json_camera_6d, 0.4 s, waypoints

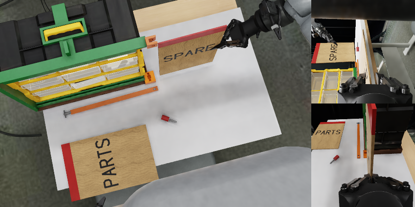R 179 -176 1096, -70 33 63, -26 -94 21, 4. L -176 324 1151, 49 -80 35, -9 36 93, 26. Camera 1197, 0 -21 -98
{"right": {"position": [0.179, -0.176, 1.096], "rotation": [-0.665, 0.021, -0.747, -0.260, -0.944, 0.205], "gripper": 0.004}, "left": {"position": [-0.176, 0.324, 1.151], "rotation": [0.867, 0.487, -0.104, -0.088, 0.356, 0.930], "gripper": 0.026}}

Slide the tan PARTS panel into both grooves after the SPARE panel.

{"right": {"position": [0.168, -0.177, 1.090], "rotation": [-0.646, 0.009, -0.764, -0.253, -0.946, 0.203], "gripper": 0.000}, "left": {"position": [-0.154, 0.292, 1.158], "rotation": [0.877, 0.471, -0.098, -0.084, 0.349, 0.933], "gripper": 0.028}}
